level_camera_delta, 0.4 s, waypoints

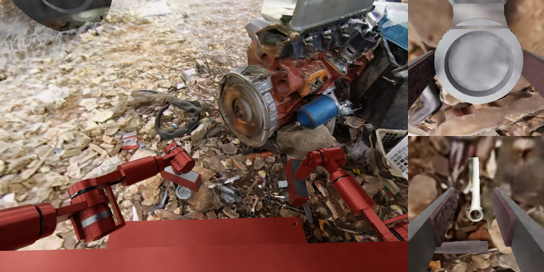R 346 844 330, 0 100 -1, 12 1 99, 35. L -100 824 346, 4 100 -4, 91 -5 -41, 76. Base. Camera 883, -1 78 62, 100 2 0

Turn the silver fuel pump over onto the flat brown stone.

R500500500500500500499 L499501500500500500518 B500500500
